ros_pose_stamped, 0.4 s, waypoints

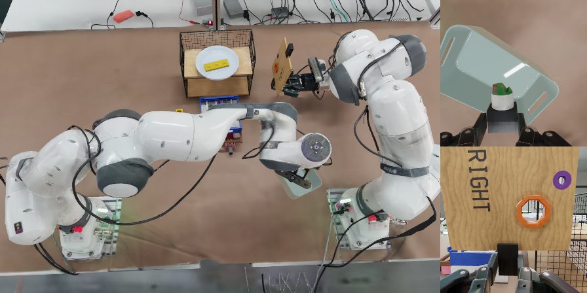R 499 -237 137, -3 100 0, 100 3 0, 27. L 155 -277 153, 27 -17 -95, 54 84 0, 38. Camera -185 17 1055, 40 -1 -91, -4 -100 -1
right_pose: {position: {x: 0.4994, y: -0.2371, z: 0.1373}, orientation: {x: -0.492, y: -0.506, z: -0.494, w: 0.508}}
right_gripper: {position: 0.0266}
left_pose: {position: {x: 0.1548, y: -0.2767, z: 0.1528}, orientation: {x: 0.277, y: 0.947, z: -0.046, w: 0.154}}
left_gripper: {position: 0.0384}

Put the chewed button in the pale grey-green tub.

right_pose: {position: {x: 0.4996, y: -0.2371, z: 0.1372}, orientation: {x: -0.492, y: -0.506, z: -0.494, w: 0.508}}
right_gripper: {position: 0.0000}
left_pose: {position: {x: 0.1504, y: -0.2937, z: 0.1433}, orientation: {x: 0.298, y: 0.939, z: -0.053, w: 0.166}}
left_gripper: {position: 0.0000}
